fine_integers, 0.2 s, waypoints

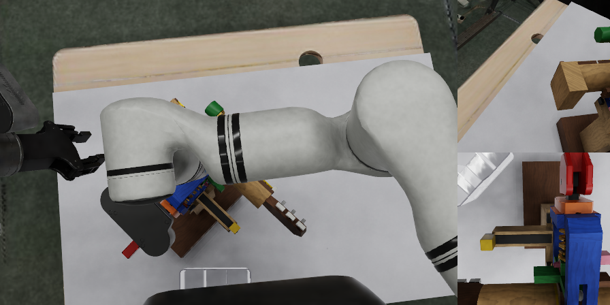R 289 19 272, 17 -19 -97, 76 65 1, 26. L 319 202 281, 16 -50 -85, -85 -51 13, 38. Camera 147 14 1018, 19 -2 -98, -11 -99 0
28903,1874,27234,12159,26345,-1505,2599,31855,20218,28140,23750,-12951,5633,3778

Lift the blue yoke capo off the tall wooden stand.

29011,1770,28308,12179,26305,-1517,0,31839,20204,28128,23746,-12962,5644,3844
